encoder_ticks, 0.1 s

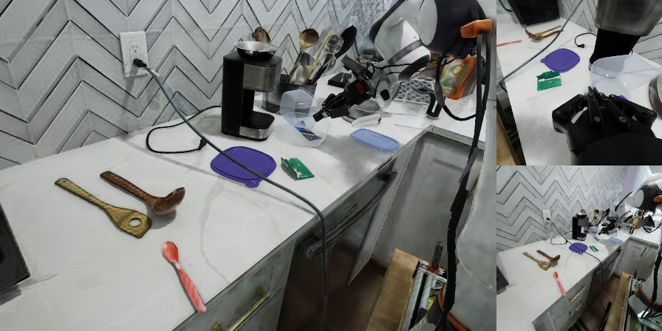R joints -23 21 -38 -107 65 93 51, 485 -367 100, 58 55 -59, 68 -73 -1, 6. Camera 157 518 471, 46 -71 -53, -81 -58 7
1787,2288,1612,834,2789,3110,2631,6

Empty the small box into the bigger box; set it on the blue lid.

1926,2146,1583,784,2550,3308,2786,0
